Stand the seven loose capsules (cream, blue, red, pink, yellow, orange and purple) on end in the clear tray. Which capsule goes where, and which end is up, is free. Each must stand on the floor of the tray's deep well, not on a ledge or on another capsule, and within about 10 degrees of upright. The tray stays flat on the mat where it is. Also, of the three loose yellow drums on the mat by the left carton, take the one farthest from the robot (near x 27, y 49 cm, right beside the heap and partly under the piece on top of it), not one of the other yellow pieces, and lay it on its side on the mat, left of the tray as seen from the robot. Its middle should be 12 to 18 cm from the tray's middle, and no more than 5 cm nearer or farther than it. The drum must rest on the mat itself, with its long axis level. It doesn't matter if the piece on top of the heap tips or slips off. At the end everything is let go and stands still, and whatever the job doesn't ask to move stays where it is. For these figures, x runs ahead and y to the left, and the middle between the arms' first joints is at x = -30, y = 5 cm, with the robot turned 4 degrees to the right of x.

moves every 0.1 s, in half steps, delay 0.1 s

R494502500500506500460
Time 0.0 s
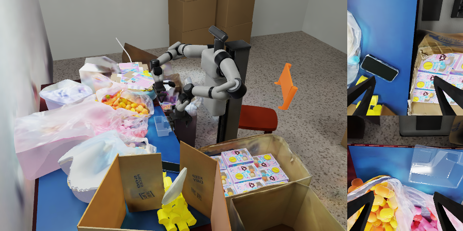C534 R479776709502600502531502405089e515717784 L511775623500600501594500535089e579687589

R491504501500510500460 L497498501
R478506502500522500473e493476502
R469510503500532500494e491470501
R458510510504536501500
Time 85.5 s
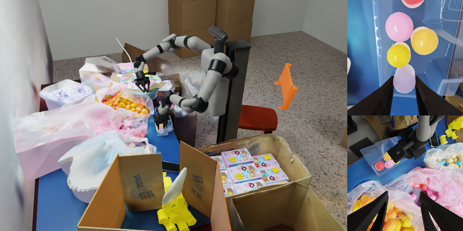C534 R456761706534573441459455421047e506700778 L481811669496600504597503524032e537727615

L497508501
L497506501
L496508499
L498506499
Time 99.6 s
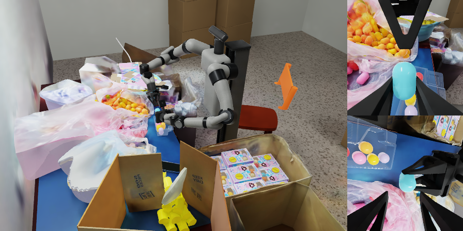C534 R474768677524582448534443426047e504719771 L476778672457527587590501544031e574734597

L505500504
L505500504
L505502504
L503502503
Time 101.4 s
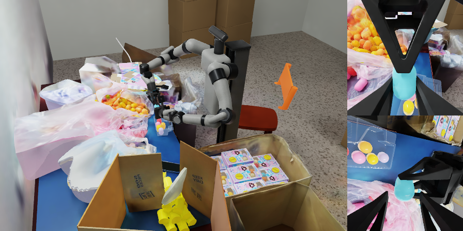C534 R474768677524582448535443426047e503719771 L474773676458527587590499544031e572733597

L493488506
L496490505
L497494503
L497498501
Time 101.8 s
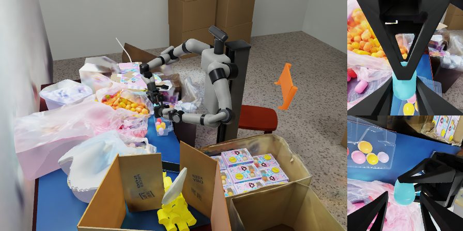C534 R474768677524582448535443426047e503719771 L474772677458526587590499543031e571733597

L497496501
L497496501
L497498501
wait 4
R500500500500500500495
R500500500502500501495
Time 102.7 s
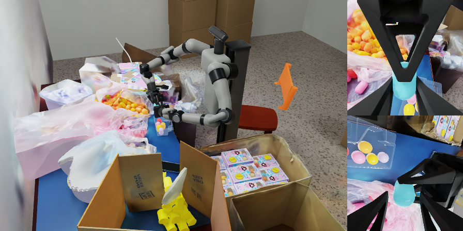C534 R474768677524582448535443426046e503719771 L474772677458526587590500544031e571733597

R500500500500500500490
R500502500500500500490
R502504501502500501490
R500502500502500501490
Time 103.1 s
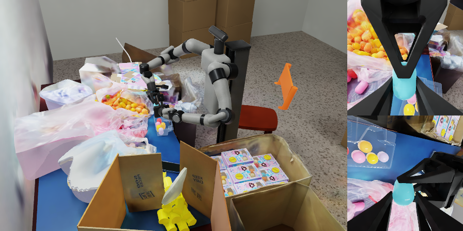C534 R474767677524582448535443426033e503719771 L474772677458526587590500544031e571733597

R502502501500500500490
R502502501500500500490
R502500501500498500495
R503500499500498500495
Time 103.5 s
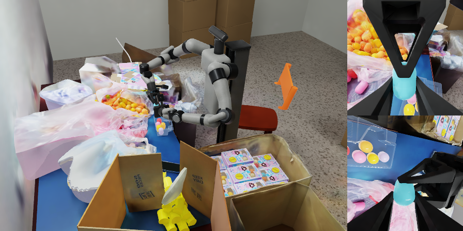C534 R474768677524582448535443426031e503719771 L474772677458526587590500544031e571733597

R500500500500500500495
R500502500500500500505
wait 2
L505496487500502500514
L510492472500500500513
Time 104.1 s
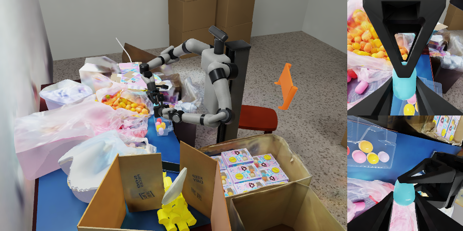C534 R474768677524582448535443426031e503719771 L474771677458526587590500543033e571733597

L507496445492500499509
L499502423482498496500
L491500431484498496500
R500502500502502501500 L483508436481498495500
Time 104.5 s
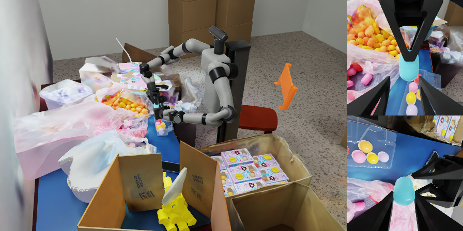C534 R474768677524582448535443426031e503719771 L475771668459531585590501543044e573728594

R503506499 L477520434477498494500
R504508500506502502500 L471520423473496492500
R506518500510506502500 L469518422472498494500
R511522500514508503500 L470518425472498494500
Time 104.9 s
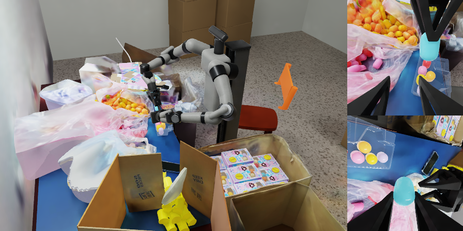C534 R475768675523583449535444425031e503719771 L470774656460545579590503544044e571723592

R508522501516508504500 L467518426473496492500
R511528504518510504500 L467512433475498493500
R512530502519510507500 L465510432474498495500
R515530501519510505500 L466512430474498495500
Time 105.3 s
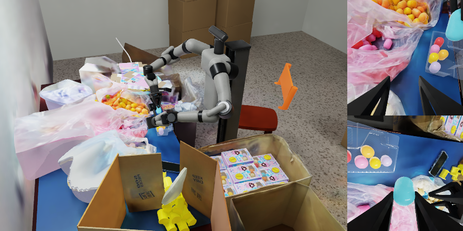C534 R478772674518588456532452418031e504719771 L465779642462562569589506545044e567719591

R516534502522512504500 L467514433474498495500
R515532499521512506500 L465512432474498495500
R516530497519510505500 L467510433475498493500
R517530495519510505500 L467510433475498493500
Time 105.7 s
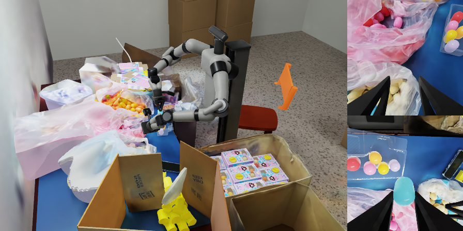C534 R481778674512594468527466410031e505720771 L459784628464575555589510544044e562717592

R519530494519512505500 L467510433475498493500
R519528494518512504500 L468512435477498494500
R517530495518510504500 L466514436477498494500
R517530495519510505500 L466516436479496494500
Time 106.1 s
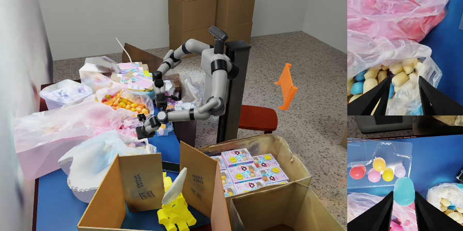C534 R484784673506598480521479404031e505724768 L454788615468586541589513543044e555716594

R519530494519510505500 L463512438479496494500
R515530493516510504500e492504480 L465512445482498496500
R510526497512508502500e489492483 L467508456486500497500
R496520500509506505500 L474506467490500498500
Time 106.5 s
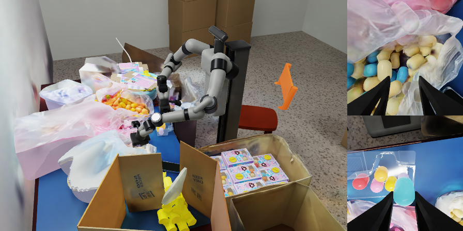C534 R489791672504600492515491402031e505728765 L448792602471592527589515544044e547716599

R487514500508506507500 L479506475492500499500
R499516502508506503500 L482504479494500500500
R502514505506504500500e488484491 L487502483496500499500
R496514505506504500500e486478493 L488498485496500499500
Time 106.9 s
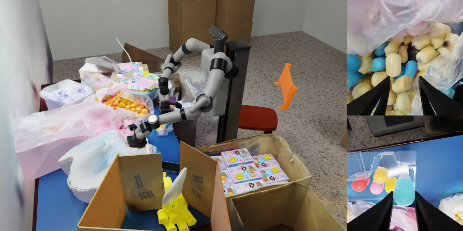C534 R489794672501600495513495401031e504728763 L444794597472594521589517543044e542716602

R492510504506504502500 L490498488
R489506500503506503500 L491498490498500499500
R495510502 L493500489
R499512504e491484495 L493498489498500499500
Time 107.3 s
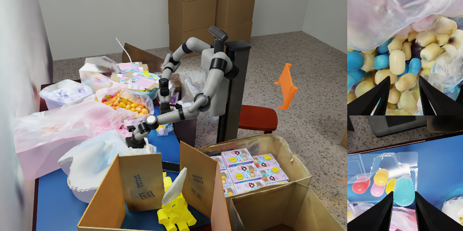C534 R488795671500600497511497401031e502726761 L443795595473594519589517542044e540716604

R498512506e488482491 L493498489496500500500
R492508504504502501500 L493498489
R489502502 L495496492
R495504502 L496496492
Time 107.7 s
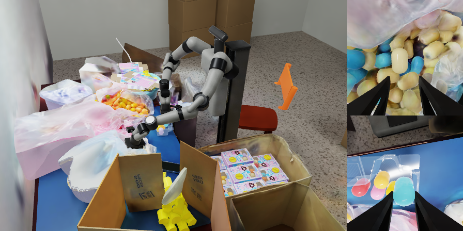C534 R489797672500600499511499401031e501724761 L442796593473595518589517542044e538717605

R495502502 L498496495
R495502502 L498496495
R494502504 L497496497
R493502506 L498496495
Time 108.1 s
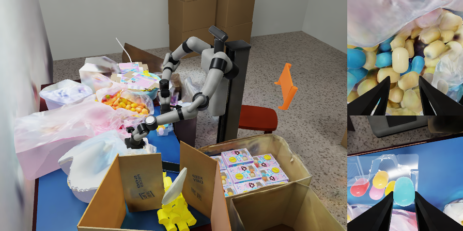C534 R489797671500600499511499401031e501724760 L442796593473595518589517542044e538717605

R496502505 L499496497
R499502504
hold
hold
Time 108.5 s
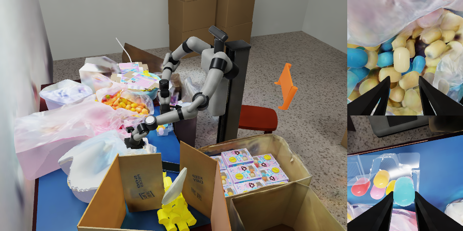C534 R489797672500600499510499401031e501724760 L441795593473595518589518542044e537717606

hold
R500504500 L498506499
R503508499 L493510502
R503518499 L489518507
R504526495 L486522514
R508534496e498504489 L485528518
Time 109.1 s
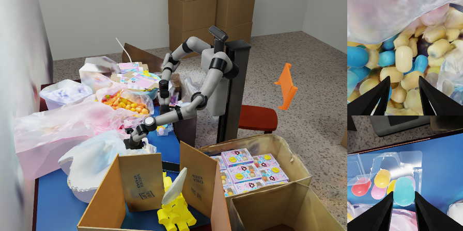C534 R487799672499600500509501400031e501725760 L440797592473595517589518542044e535717608

R508534495e498504489 L482534519
R502530494 L487532519
R495522492 L492530523
R501518492 L495526519
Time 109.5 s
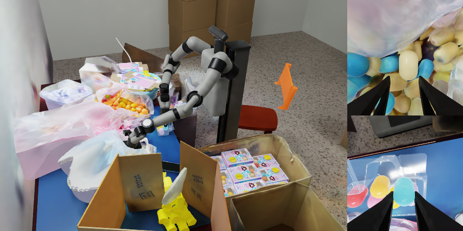C534 R488806673500600501510501400031e501726758 L437801593472595516589519542044e529718614

R505518493 L501524513
R503514492 L503522514
R505514493 L502520511
R504512495 L503518510
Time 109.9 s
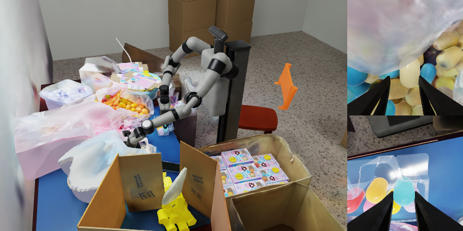C534 R488809673500600501509501400031e501728757 L436803593472595516589519542044e528720617

R507512494 L501516513
R505512493 L501516513
R505512493 L500516513
R506508496 L500514511
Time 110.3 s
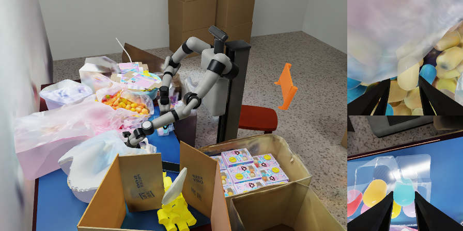C534 R488811673500600501509501400031e502729757 L436804594472595516589519542044e527722618

R506504496 L502512511
R504502495 L502508511
R504502495 L502506507
R504502495 L501506503
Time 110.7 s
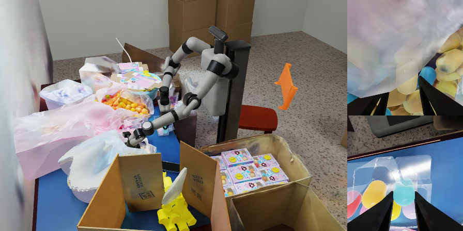C534 R488812672500600501509501400031e502729757 L435805595473595517589518542044e527724619

R504502495 L501504503
L502506507
L501504503
L501502496
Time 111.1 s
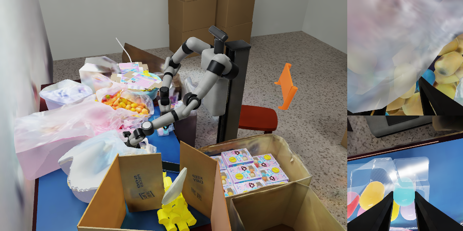C534 R488812672500600500509500400031e502729757 L435806596473595518589518541044e527724619

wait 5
R502500501
R504500501
R506498500
R508498501
R513500500
R511498500
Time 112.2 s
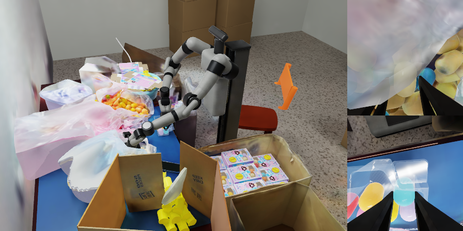C534 R489812672500600500510500401031e502730757 L436806595473595517589518542044e527724619

R506498500
R506498502
R504498501
R504498501
hold
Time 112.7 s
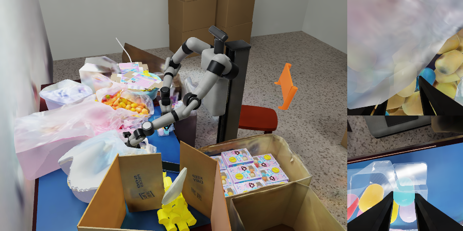C534 R490812671500600499510499401031e502730757 L436806595473595517589518542044e527724619

hold
hold
hold
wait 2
R500500500500498500514 L500500500500502500495
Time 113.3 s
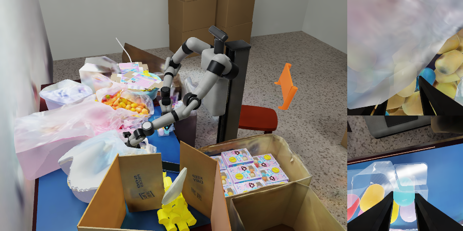C534 R490812671500600499510499401031e502730757 L436806595473595517589518542044e527724619

R500500500500498500505 L500500500500502500495
L499500502500502500490
L499500502500500500490
L499500502501500498490
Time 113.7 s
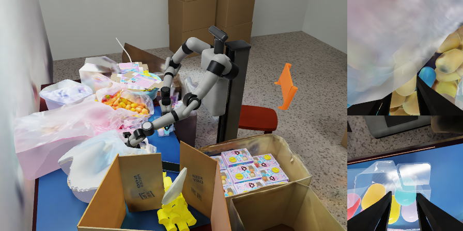C534 R490812671500600499510499401036e502730757 L436806595473595517589518541033e527725620

L500500500501500498490
L499500502500500500495
L500500504500502500495
R500500500 L504492495500500500495
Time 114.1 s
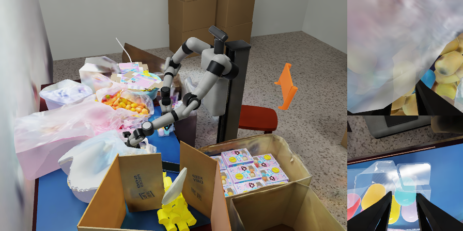C534 R490812671500600499510499401036e502730757 L435806596473595518590518541031e527725620

R498498499 L503484491500498500505
R497496501 L505466487504500501500
R497496501 L506448485508500503500
R497490503 L514440490515498506500e540464442
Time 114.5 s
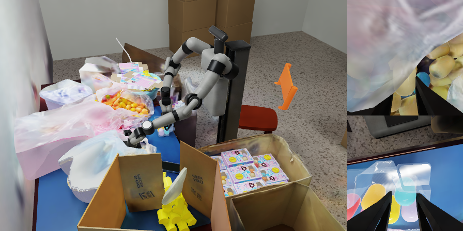C534 R491812671500600499511499401036e502730757 L436804599473594523590516540031e530722616

R496486500 L525444507521498508500e553472436
R498476499 L535464521521498508500
R500470500 L544480531517500506500
R498468499 L545494540516500504500
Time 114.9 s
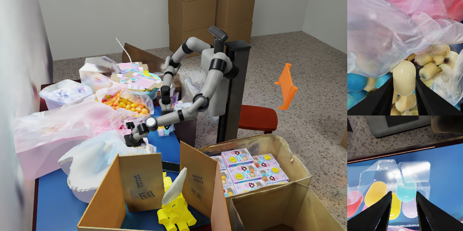C534 R491809672500600499511499401036e502728758 L440792604468587537589515542031e539718605

R495458502 L549504548519500501500
R495448502498500499500 L546500549518500502500
R489442500496500499500 L545496551518500504500
R489464502 L530502528510498502500
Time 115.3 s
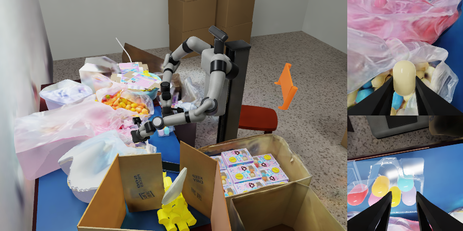C534 R491801672501600498512498401036e501724760 L448790616465580549589513543031e550720598

R485470505492498499500 L531504526509498499500
R485464507487494495500 L536496541514500503500
R478456509484492496500 L544494561519502505500
R482468504490496498500 L531504533511500500500
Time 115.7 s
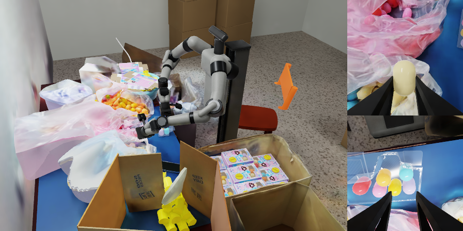C534 R488795673503600492515492401036e501720763 L453789625463574557589511544031e556720595

R485472505487494495500 L531504531511500500500
R482466504481490493500 L532494546516500504500
R468462512479492494500 L544496561519502505500
R475478510488498498500 L531504537512502502500
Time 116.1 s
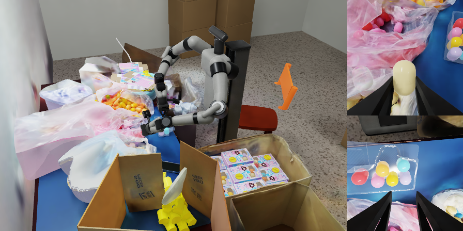C534 R485788674507598482521480404036e501715766 L459787635462566564589508544031e561721594

R479480511489496496500 L531502533510500502500
R480472508483490494500 L533492544516500504500
R466462511479492494500 L543492563519504505500
R475476510488498498500 L531504537513502500500
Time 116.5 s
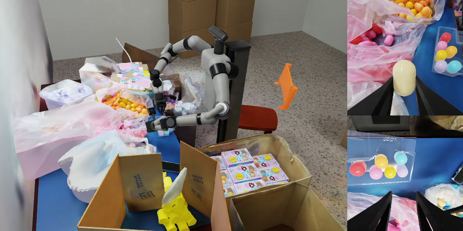C534 R481783675511595471527469409036e501711769 L465785644461558571590507544031e566722593

R482478508487496495500 L530502534513500500500
R483470506481490493500 L533492548516500504500
R468462512479492494500 L542492565519502505500
R480478508487496495500 L530502539512502502500
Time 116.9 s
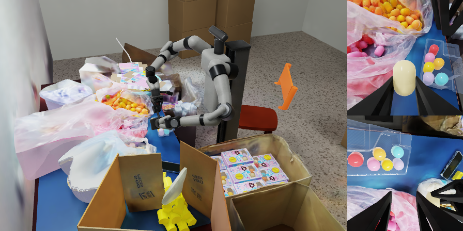C534 R477778677516591462531458414036e501709770 L471784654460549577590504544031e569724593

R489476500487494495500 L524498534510500502500
R494466493483492494500 L523488541514500503500
R488462493482494496500 L526484552516502504500
R493476495489496496500 L521498531508500501500
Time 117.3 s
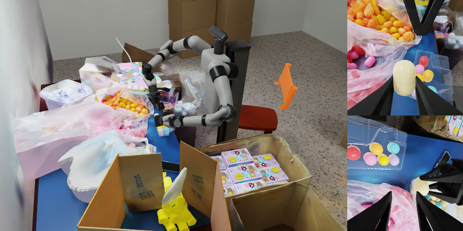C534 R475772678521586454534450421036e501708771 L476782663460541582590502543031e572726593

R498484495491498497500 L507492522506500502500
R498486493492498497500 L499486519506500502500
R499484491494498500500 L498484523506500502500
R501488492494498498500 L499488521506500500500
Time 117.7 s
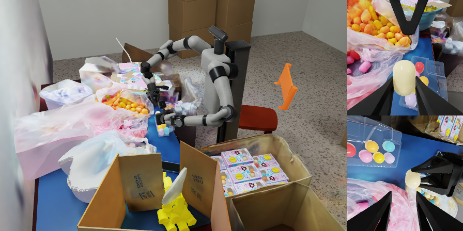C534 R474769678523584451535446424036e501708771 L477781667459537583590501544031e573727594

R499488491494498498500 L499488521
R498490493 L500492517
R498492495 L499494515
R498492495 L496492511502500501500
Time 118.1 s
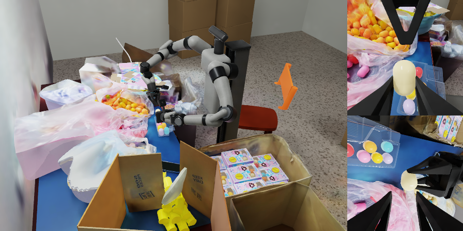C534 R474769677524583450536444425036e501708770 L477779670459535584590501543031e572728594

R500492496 L496490511
R500494494 L496490511504502501500
R500496496 L497492509
R499496497 L499496508
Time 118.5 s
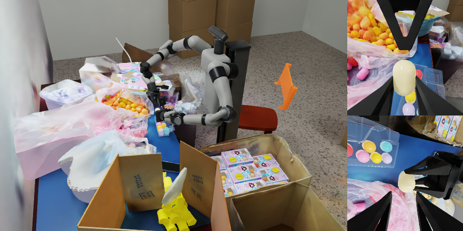C534 R474768677524583449535444425036e501708770 L477778671459534585590500543031e572728594

L499498502
hold
hold
hold
R500500500500500500512 L498494506
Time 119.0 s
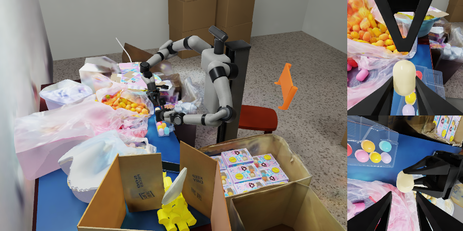C534 R474768677524582449535443426036e501708770 L477777672459534585590500543031e572728594

R500500500500500500512 L497488509
R500500500500500500508 L493482512
L493478514
L491480512
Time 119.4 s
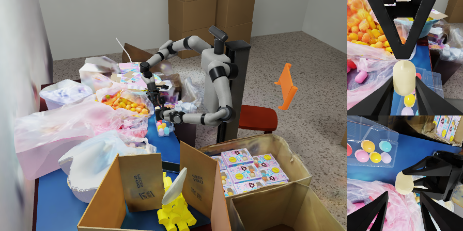C534 R474768677524582449535443426047e501708770 L476776673460533585590500543031e571728595

L495484509
L495486507
L496490505
L496492505
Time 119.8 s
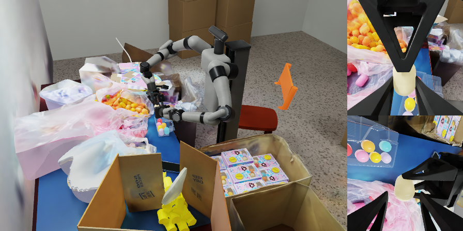C534 R474768677524582449535443426047e501708770 L475773675460533585590500543031e570728594

L495490507
L495488507
L493488506
L497494503
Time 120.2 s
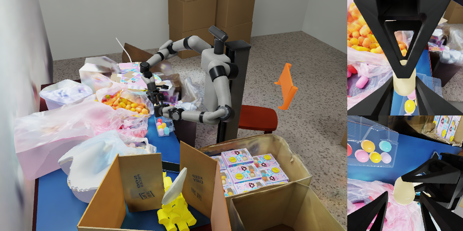C534 R474768677524582449535443426047e501708770 L475772676460533585590500543031e570728595

L497496501
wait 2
R500500500500500500495
R501500498500500500495
R500500500500500500490
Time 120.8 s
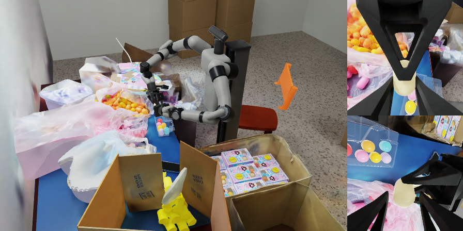C534 R474768677524582449535443426044e501708770 L474771676460533585590500543031e569727595

R500500500500500500490
R500500500500500500490
R500500500500500500490
R500500500500500500490
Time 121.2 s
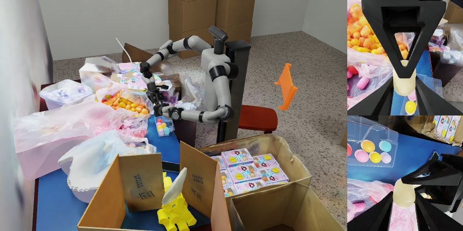C534 R474768677524582449535443426031e501708770 L474771676459533585590500543031e569727595

R500500500500500500490
R500500500500500500495
R500500500500500500495
R500500500500500500495
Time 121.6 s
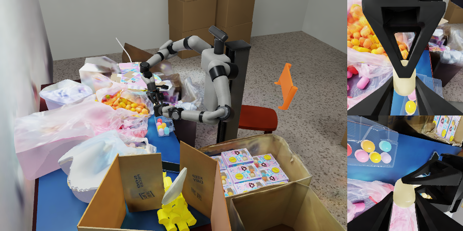C534 R474768677524582449535443426031e501708770 L474771676459533585590500543031e569727595

R500500500500500500505
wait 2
L507496486500500500514
L512490473498500499513
L516492446491498497509
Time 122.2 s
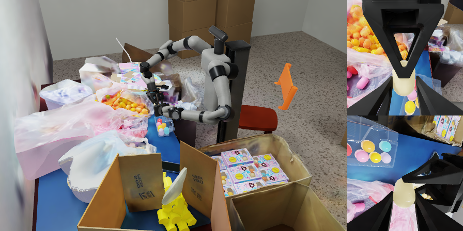C534 R474768677524582449535443426031e501708770 L475770676460533585590499543039e570726594

L517498425485496494500
L511498429484496496500
R503502499500504500500 L507506430479496494500
R504504500503506499500 L506512426473494492500
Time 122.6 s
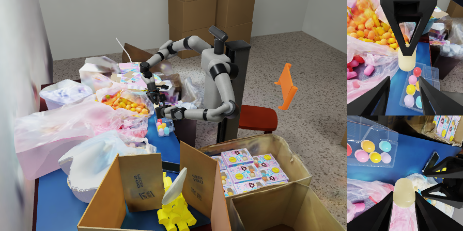C534 R474768676524582449535443426031e501708771 L478770665459541582590500545044e574717590

R506504500503506499500 L504510427475494493500
R508514507507514498500 L504510427473494492500
R511516506511520498500 L503512422471494492500
R514518507512518496500 L503508429473496492500
